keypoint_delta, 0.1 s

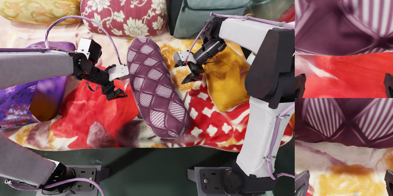R 146 477 361, -59 80 -13, -23 -1 97, 90. L -112 479 295, 59 80 13, 24 -2 -97, 90. Camera 648, -1 90 45, 100 1 0

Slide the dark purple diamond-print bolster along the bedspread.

R500499498500499498500501498
